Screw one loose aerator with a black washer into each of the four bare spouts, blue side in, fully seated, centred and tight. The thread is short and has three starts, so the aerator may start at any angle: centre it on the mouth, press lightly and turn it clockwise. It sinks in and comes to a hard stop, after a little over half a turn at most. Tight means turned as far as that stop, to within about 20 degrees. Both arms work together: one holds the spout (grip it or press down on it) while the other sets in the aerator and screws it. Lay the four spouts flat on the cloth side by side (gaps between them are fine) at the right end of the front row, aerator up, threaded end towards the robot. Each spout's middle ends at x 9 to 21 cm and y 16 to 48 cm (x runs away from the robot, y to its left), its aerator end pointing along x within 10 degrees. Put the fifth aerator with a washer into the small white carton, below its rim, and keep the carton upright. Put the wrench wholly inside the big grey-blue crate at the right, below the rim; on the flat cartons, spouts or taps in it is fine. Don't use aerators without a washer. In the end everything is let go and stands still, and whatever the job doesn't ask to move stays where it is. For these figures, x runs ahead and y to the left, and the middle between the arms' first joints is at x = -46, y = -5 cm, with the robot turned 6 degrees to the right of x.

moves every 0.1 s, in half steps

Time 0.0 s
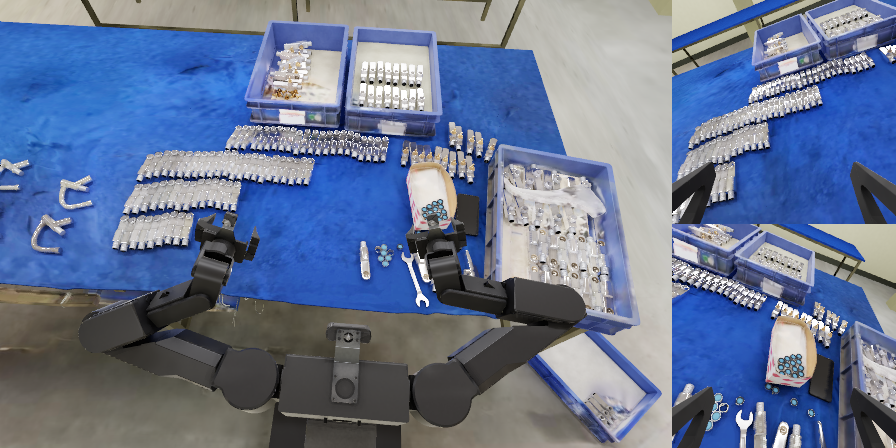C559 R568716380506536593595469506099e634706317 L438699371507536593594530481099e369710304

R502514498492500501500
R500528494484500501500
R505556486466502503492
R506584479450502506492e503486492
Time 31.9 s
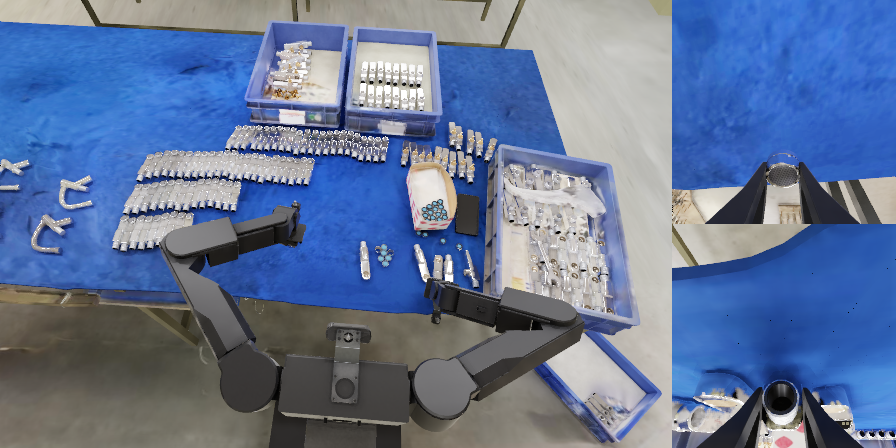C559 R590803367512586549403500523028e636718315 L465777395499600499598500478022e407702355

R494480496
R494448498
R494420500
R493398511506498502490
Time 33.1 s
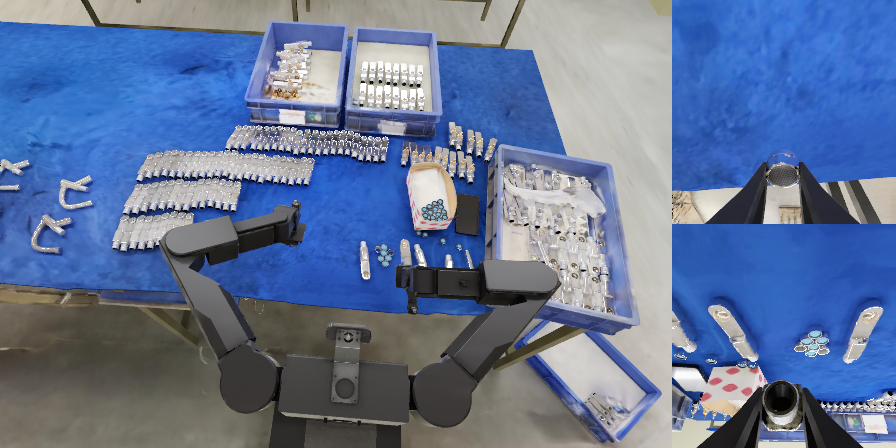C559 R556772366501587549400500502028e619705335 L465776395500600500597500478022e408700355

R361502515502474502490
R363516519502480502490
R366538505498478500490e374510580
R370550506498480500490e371500569
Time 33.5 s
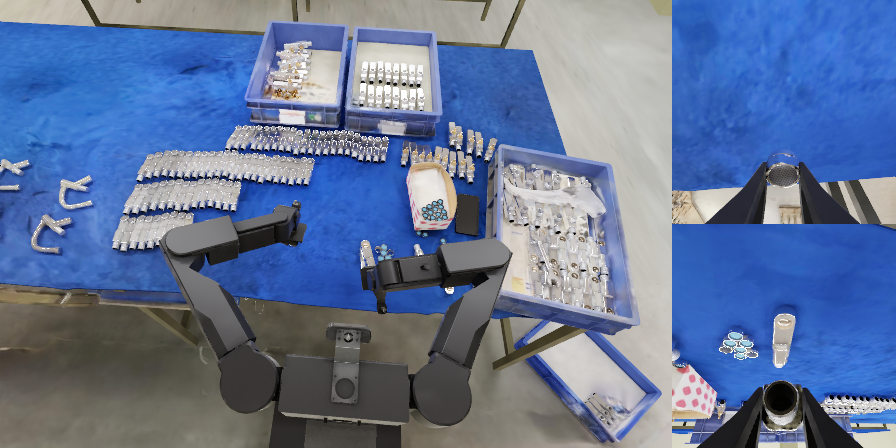C559 R529776367491587549401498485028e597709352 L465776395500600500597500478022e408700355

R384558509500482496490
R408562507500484496490
R426566508502488498490e406498528
R464562499496494498490e435492515 L514506501498496500490
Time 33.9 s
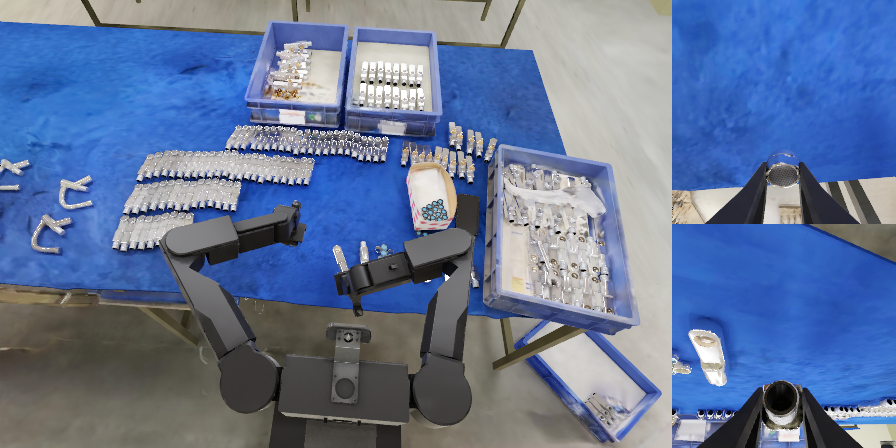C559 R511789367486587547403498475028e578710360 L465776395500600499598500479022e409700356

R492548503499500492490 L530512500496494498490
R495524514 L572522500494488498490
R494534504e476502504 L602536498492480499490
R494542496e474502506 L622544496490482497490
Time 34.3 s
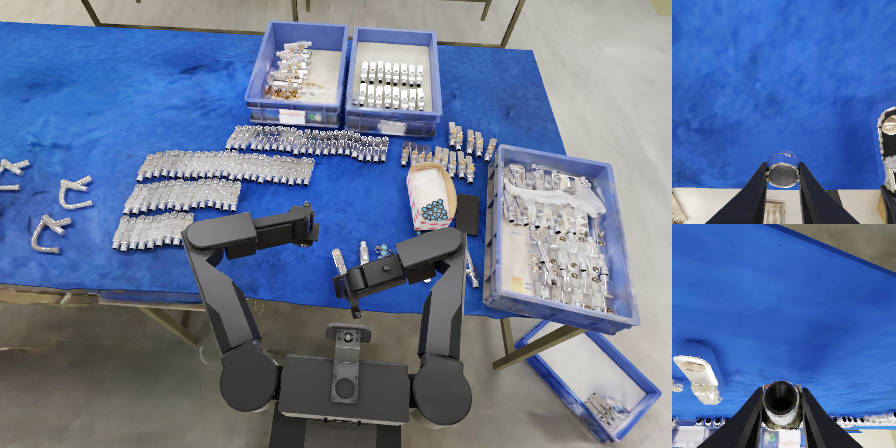C559 R511795369487587548403499476028e574711361 L479781395500600495600500490022e421704362

R500542498 L620542496490480495490
R498532504 L594542502492480497490
R496530504 L580546502494486496490e568574523
R494524498 L550542500496492498490e541566513
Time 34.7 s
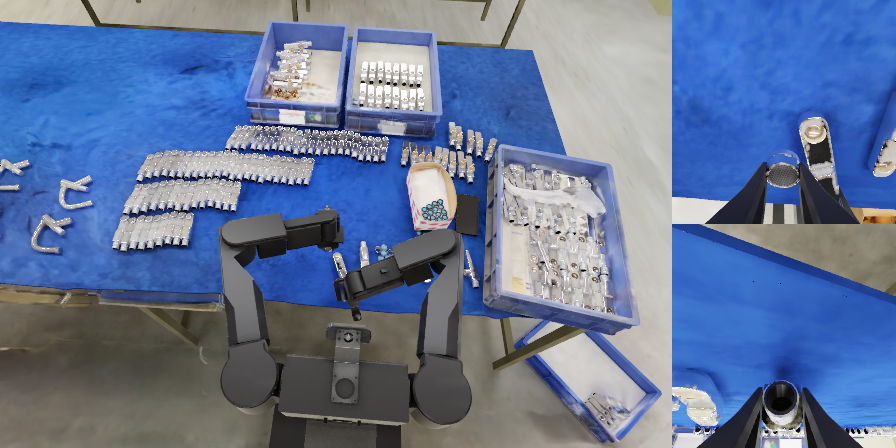C559 R511801369488587548403500476028e572713362 L498788395502600492600498500022e436715369

R494516500 L530542494496496496490
R492506503 L510526499
R492502503 L506514504
R494502500 L504506502
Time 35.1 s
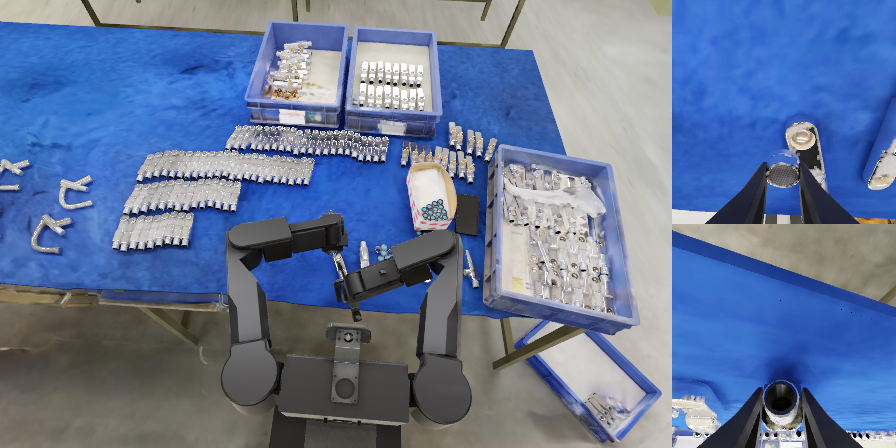C559 R511802369489587548403500476028e571715362 L500793395502599490600498502022e439720370

R492502501 L502504500
R494502500
R496500500
hold
hold
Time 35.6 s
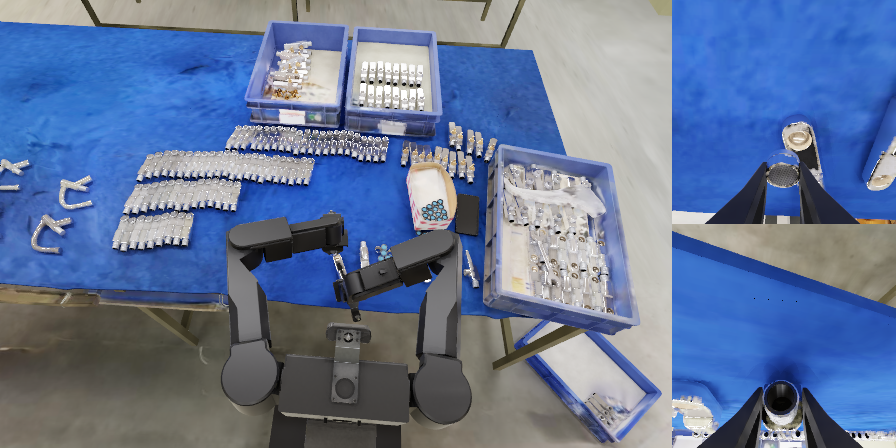C559 R511802369488587548403500476028e571715362 L500793395503599490600498502022e439720370

L500504498
L500504500
hold
hold
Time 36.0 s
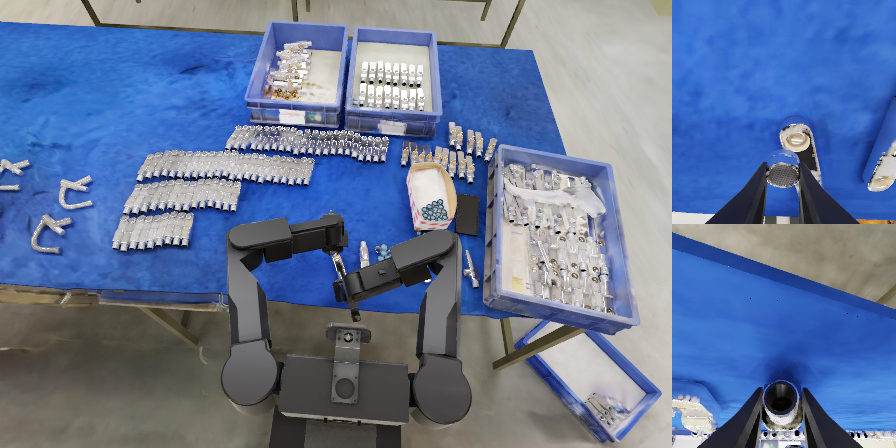C559 R511802369488587548403500476028e570715362 L500793395503599490600498502022e439721370

hold
hold
L504502496
L505506492
L507506489
